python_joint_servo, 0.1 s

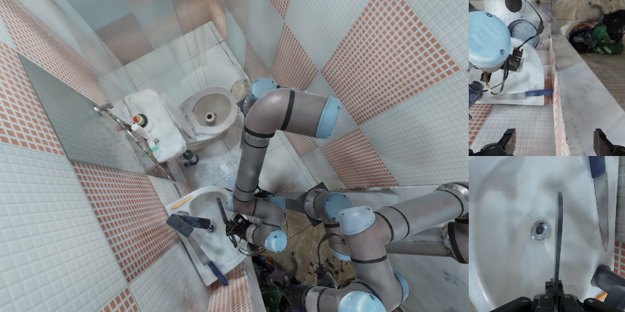R joints 137 -61 103 -136 -126 -207, 427 140 1187, 46 -37 -81, 82 -17 54, 6. L joints 73 -126 112 -102 -81 -16, 373 358 1534, 46 2 -89, -3 100 1, 88. Camera 332 32 2267, -8 -14 -99, -86 51 0
right.servo_j([2.397, -1.063, 1.806, -2.366, -2.198, -3.609])
right.gripper.move(0.006)
left.servo_j([1.270, -2.200, 1.961, -1.782, -1.415, -0.276])
left.gripper.move(0.088)

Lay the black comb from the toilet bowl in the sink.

right.servo_j([2.393, -1.053, 1.803, -2.374, -2.197, -3.611])
right.gripper.move(0.000)
